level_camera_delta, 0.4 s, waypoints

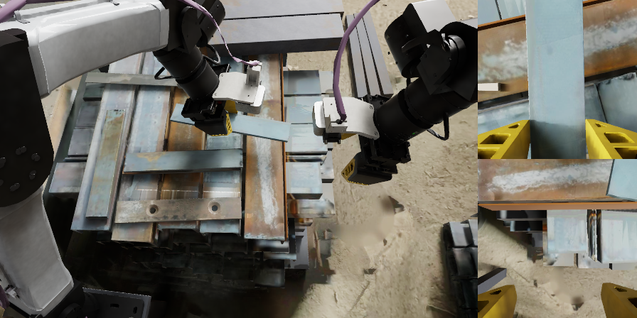R 146 454 213, -41 91 -1, 1 2 100, 61. L -45 502 311, 39 91 -13, -24 -4 -97, 39. Camera 554, -5 91 41, 100 5 0

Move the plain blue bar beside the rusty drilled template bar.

R500500500500500500501 L409479351504470502461
